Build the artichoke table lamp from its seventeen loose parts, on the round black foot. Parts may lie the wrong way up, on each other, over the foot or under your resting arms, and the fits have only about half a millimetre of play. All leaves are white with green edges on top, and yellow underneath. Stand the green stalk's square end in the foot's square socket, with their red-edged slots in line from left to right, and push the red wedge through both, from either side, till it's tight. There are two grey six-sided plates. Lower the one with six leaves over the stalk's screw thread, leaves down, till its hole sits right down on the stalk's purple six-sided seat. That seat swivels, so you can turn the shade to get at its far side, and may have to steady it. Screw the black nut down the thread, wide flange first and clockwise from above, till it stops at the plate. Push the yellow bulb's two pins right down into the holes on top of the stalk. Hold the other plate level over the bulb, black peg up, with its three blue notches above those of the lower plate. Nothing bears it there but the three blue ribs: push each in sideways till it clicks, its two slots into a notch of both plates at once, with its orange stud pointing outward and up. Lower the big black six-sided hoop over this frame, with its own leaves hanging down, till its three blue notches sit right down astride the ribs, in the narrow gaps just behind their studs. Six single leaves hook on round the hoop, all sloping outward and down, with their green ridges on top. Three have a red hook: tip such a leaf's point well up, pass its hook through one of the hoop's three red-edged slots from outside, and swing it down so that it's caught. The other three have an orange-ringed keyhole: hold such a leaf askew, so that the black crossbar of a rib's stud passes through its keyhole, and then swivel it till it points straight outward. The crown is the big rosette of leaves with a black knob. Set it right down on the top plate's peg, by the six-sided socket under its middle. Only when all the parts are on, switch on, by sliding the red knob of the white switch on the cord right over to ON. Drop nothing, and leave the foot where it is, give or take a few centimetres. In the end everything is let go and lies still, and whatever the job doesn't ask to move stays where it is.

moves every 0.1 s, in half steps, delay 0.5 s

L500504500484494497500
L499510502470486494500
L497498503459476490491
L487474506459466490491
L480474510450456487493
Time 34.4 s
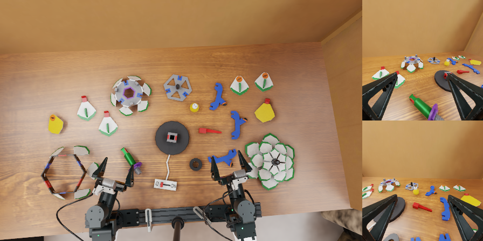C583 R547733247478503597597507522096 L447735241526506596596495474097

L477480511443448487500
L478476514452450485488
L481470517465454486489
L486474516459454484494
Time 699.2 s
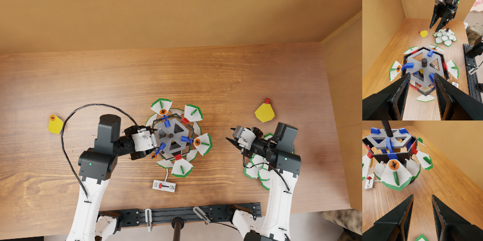C583 R551726269433561543550494587035 L485710262575562523528503404046

R575550552471570475511 L513526506494494504500
R580544555472574471505 L511524506494496504500
R590544565473580467500 L508526507494496504500
R597550568470586464500 L504526506495496502500
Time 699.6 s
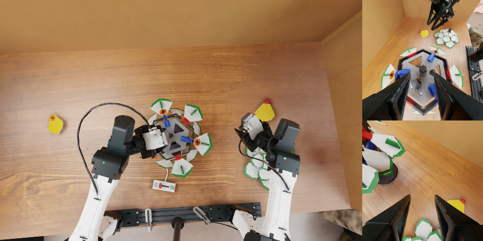C583 R562732276459575552578498563046 L491714263574562525530502405046

R601554563469590462500 L504524506497496503500
R600554560473586461500 L503522503495496502500
R596552559478582460500 L503518503497496503500
R575552539485560469500 L501520504494496504500
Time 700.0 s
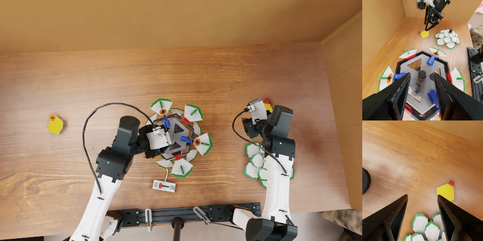C583 R575739288493588547595492529056 L494716263574562525531501405046

R555552525493538478500 L501520504494498504500
R533544509496520488500 L501518504497498503500
R523536508498510493500 L501514503
R519532507497506497500 L501512503
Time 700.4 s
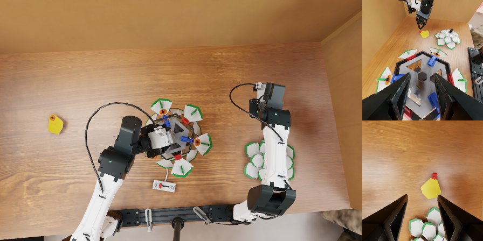C583 R586747298521593530598479496056 L495717263574562525531502405046

R516532501496504499500 L499512502
R515530501496504499500 L499514502
R513528500 L499514502
R514530496 L499514502
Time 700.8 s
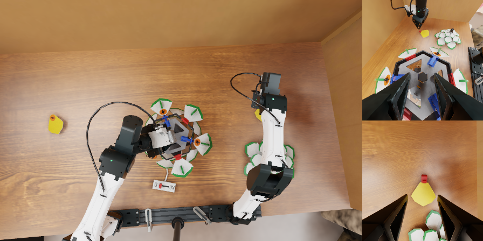C583 R593754303534592520593469480056 L495718264574562525531501405046

R514532496494504498500 L499512502
R513530492494504500500 L497512501
R513528492494504500500 L497512501
R513522492494504498500 L499510502
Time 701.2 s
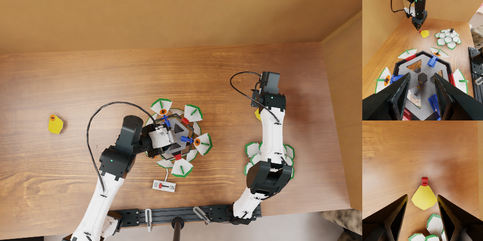C583 R594756304535591520593469479056 L495718264574562525531501405046

R513520492 L499510502
R513520492 L499508502
R513520492 L499508502
R513520492 L499508502
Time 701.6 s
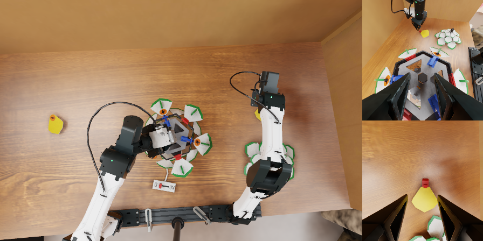C583 R594758305535592520593469479056 L495718264574563525531501405046

R513520492 L499508502
R513520492 L499508502
R511518493 L499508502
R506512496 L499508502
R503506497 L499506502
R501504498
R499504497
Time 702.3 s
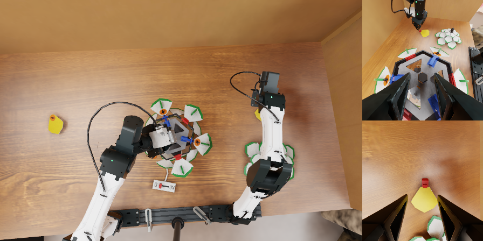C583 R595759304535592519593469479056 L495718264573563525532501405046

R499504497
R499504497
R499504497
R499504497
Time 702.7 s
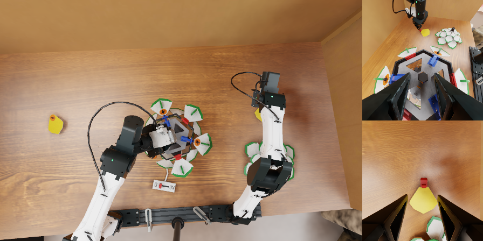C583 R596760304536592518592468478056 L495719264573563525532501405046

R499504497
R499504497
R499504497
R499504497
R499504497
R499504497
R499504497
R499504497 L500500500500500500460
R499504497 L500500500500500500460
R499504497 L500500500500500500478
R499504497 L498500499500500500486
R499504497 L498500499500500500486
L500500500500500500486
hold
L500500500500492500490
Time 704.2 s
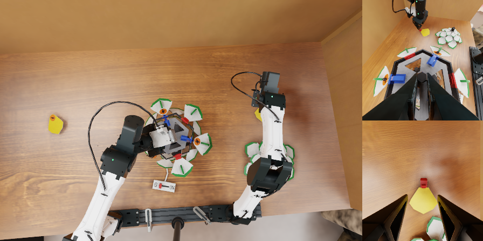C583 R596760304536591518592468478056 L495719264573564525532500405016

L498500499500486500490
L496502499497478501490
L496502499499474502490
L496502501497468501490
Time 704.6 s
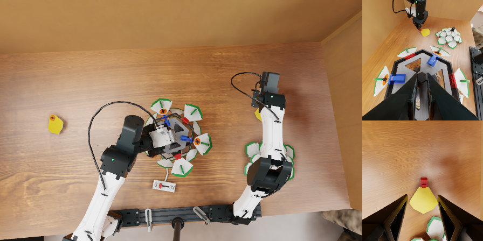C583 R596760304536592517592468478056 L495719264573564525532500405016

L494502500497466501490
L494504500497464501490
L494504500497462501490
L493502502497460501490
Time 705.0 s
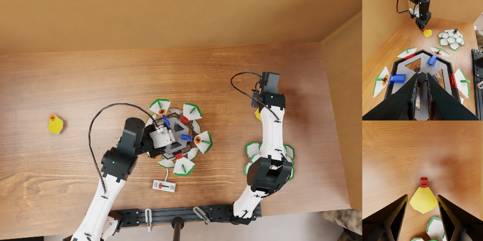C583 R596760304536592517592468478056 L496719264571563531540500408016

L491502501497458501490
L490504503497456501490
L489504502497456501490
L487504502498456499490
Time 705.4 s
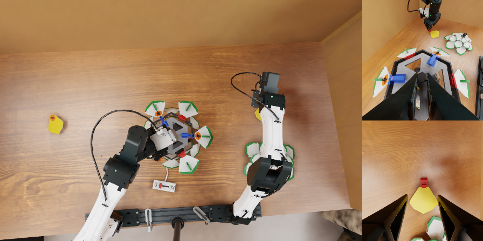C583 R596760304536592517592468478056 L496719264565563543555500416016

L487502502498456499490
L487504502498456499490
L487502502498456499490
L485502501498458499490
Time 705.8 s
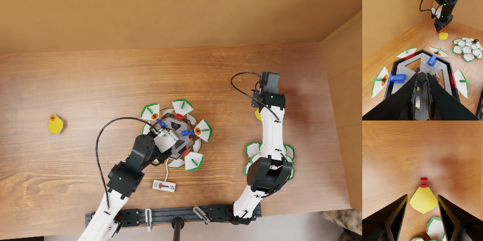C583 R596760304536592517592468478056 L496719264557563553568501427016

L485502501498458499490
L485502501498460499490
L487502502498462499490
L488502504498466499490
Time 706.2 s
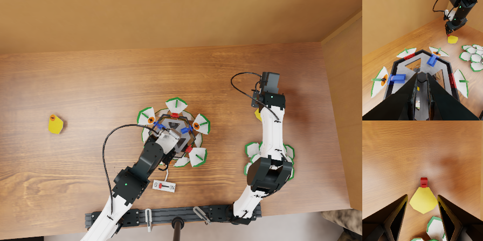C583 R596760304536592517592468478056 L496719265543563564583501444016

L490502505498468499490
L490502505498476499490
L492500504497484501490
L494500504497490501490
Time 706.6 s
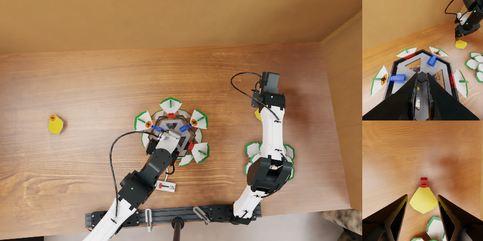C583 R596760304536592517592468478056 L496719264533563570590500457016

L497500503497494501490
hold
hold
hold
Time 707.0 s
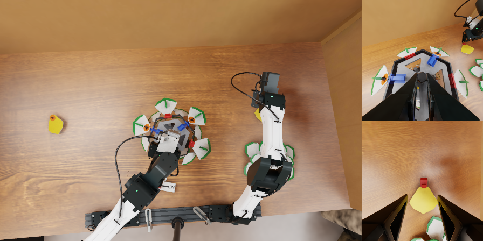C583 R596760304536592517592468478056 L495719264524563574595500469016

R511522506500498500488
R521542512499498502488
R519542507497498503494
R521542505495498502488
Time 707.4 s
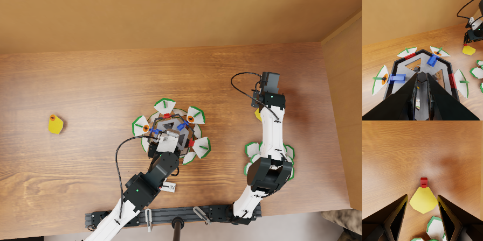C583 R596760304536592517592468478056 L495719265523563574596499471016

R519530513499496502488
R519524517502496501494
R516516514
R514510513
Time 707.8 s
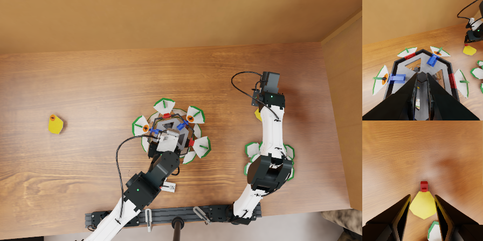C583 R598765305536592518592468477045 L495719265522563574596499472016

R510506514
R510506514
R510506514
R509500511
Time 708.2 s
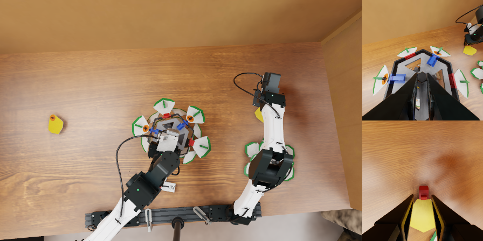C583 R601771306536592517592468477033 L495719265522564574596499472016

R507494511
R505490510
R502494507500498500500
R499498502
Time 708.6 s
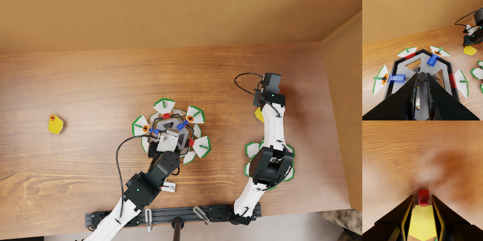C583 R602774307536592517592468477033 L495719265522564574596500472016

R499496504
R501494504
R501494503
R501494503
R499494504
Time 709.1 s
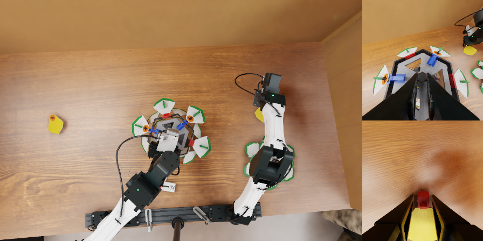C583 R602775307536592516592468477033 L495719265522564574596500472016

R499494502
R501494503
R501494503
R499494504
R499494504
R501494503
R501494503
R501494503
R499494504
R499494504
R501494503
R501494503
R501494503
R501494503
R499494504
R499494504
R499494502
R501494503
R501494503
R501494503
R501494503
R501494504500498500467
R501494504500498500467
R501494504500500500482
R501494504500500500482
R501494504501500498482
R501494504
